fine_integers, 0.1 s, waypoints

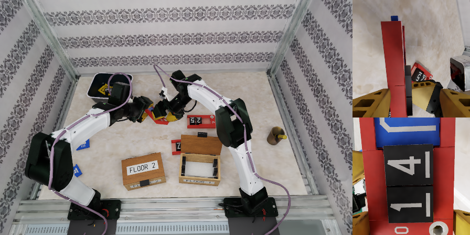R 350 41 117, -24 68 -69, 33 -61 -72, 70. L 379 98 150, 50 -52 -70, 48 -51 72, 44. Camera -167 -41 893, 56 2 -83, -1 -100 -3
35019,4143,11703,-22741,-5153,1207,7009,37882,9836,15037,22031,8790,3818,4379

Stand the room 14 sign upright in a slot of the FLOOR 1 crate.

35018,4144,11904,-22626,-5123,1069,5922,37276,10255,13456,22219,9103,3591,4424
